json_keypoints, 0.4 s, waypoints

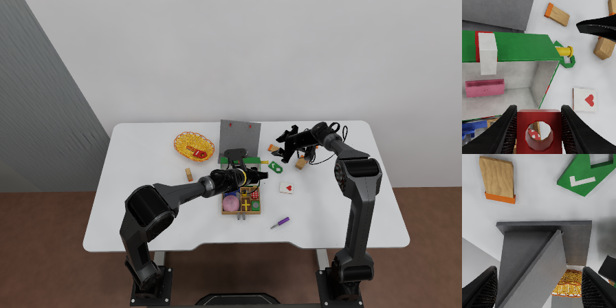R 473 -138 104, 30 57 -77, -94 33 -12, 57. L 332 -25 142, 55 -35 -76, -12 -93 35, 34. Camera -156 42 1027, 54 0 -84, 1 -100 0
{"right": {"points": [436.9, -206.3, 195.9, 508.8, -151.0, 108.4, 436.8, -125.4, 99.3]}, "left": {"points": [266.1, 17.2, 233.3, 328.4, -50.7, 151.8, 335.2, -0.1, 132.9]}}

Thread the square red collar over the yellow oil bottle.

{"right": {"points": [492.2, -215.9, 146.8, 555.6, -179.0, 44.2, 486.3, -144.5, 43.0]}, "left": {"points": [254.7, -8.7, 202.3, 315.5, -29.6, 98.8, 315.0, 12.5, 98.6]}}
